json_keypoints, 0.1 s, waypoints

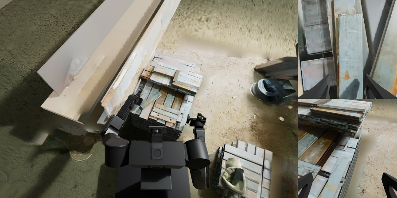R 378 -324 109, 94 -1 -35, -1 -100 -1, 99. L 542 139 39, 42 -23 -88, -47 -88 0, 50. Camera -163 41 1288, 50 1 -86, 2 -100 1
{"right": {"points": [265.4, -323.7, 151.7, 378.1, -264.9, 109.5, 377.0, -384.1, 108.8]}, "left": {"points": [491.1, 166.1, 144.3, 525.0, 108.0, 38.9, 558.1, 169.9, 38.8]}}

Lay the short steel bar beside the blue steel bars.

{"right": {"points": [266.6, -324.4, 152.2, 378.8, -265.0, 109.4, 378.3, -384.2, 108.7]}, "left": {"points": [490.9, 162.4, 141.9, 522.7, 104.1, 35.9, 556.9, 165.3, 35.7]}}
